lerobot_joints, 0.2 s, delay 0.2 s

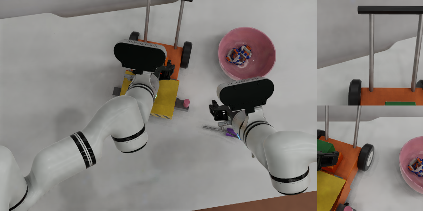R joints 45 79 -158 -119 18 74 97, 353 -181 129, 54 3 -84, 7 -100 1, 45. L joints -63 -115 141 63 -18 -52 -67, 483 -34 114, 61 -23 -76, -35 -94 0, 58. Camera 152 9 975, 25 -4 -97, -15 -99 0
{"right_j1.pos": 44.8, "right_j2.pos": 79.5, "right_j3.pos": -157.9, "right_j4.pos": -118.7, "right_j5.pos": 18.0, "right_j6.pos": 74.1, "right_j7.pos": 97.0, "right_grip.pos": 77, "left_j1.pos": -63.3, "left_j2.pos": -115.0, "left_j3.pos": 140.6, "left_j4.pos": 63.0, "left_j5.pos": -18.5, "left_j6.pos": -51.6, "left_j7.pos": -66.6, "left_grip.pos": 98}

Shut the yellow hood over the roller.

{"right_j1.pos": 44.8, "right_j2.pos": 79.5, "right_j3.pos": -157.9, "right_j4.pos": -118.7, "right_j5.pos": 18.0, "right_j6.pos": 74.1, "right_j7.pos": 97.0, "right_grip.pos": 77, "left_j1.pos": -58.4, "left_j2.pos": -106.0, "left_j3.pos": 140.6, "left_j4.pos": 82.0, "left_j5.pos": -19.3, "left_j6.pos": -61.2, "left_j7.pos": -67.7, "left_grip.pos": 100}
